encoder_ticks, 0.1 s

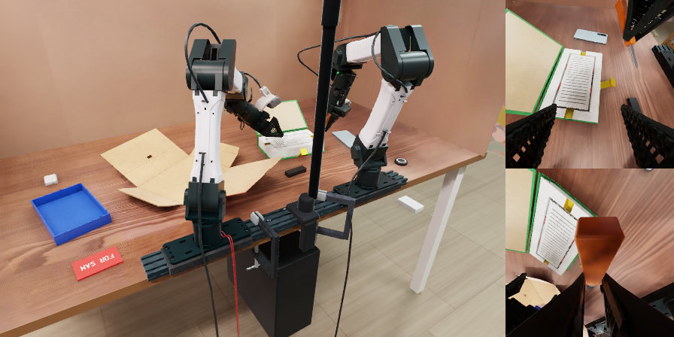R joints -13 71 52 -61 -13 50, 229 -265 122, 21 17 -96, -86 -44 -27, 19. L joints -38 115 78 -20 40 41, 317 -119 107, -5 -78 -63, -100 2 5, 88. Camera -592 453 565, 76 -42 -49, -48 -88 0
1905,2855,2641,1352,1905,2620,19,1620,3358,2939,1816,2507,2518,88

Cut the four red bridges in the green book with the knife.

1953,2802,2605,1395,1963,2592,0,1697,3413,2947,1890,2670,2593,88
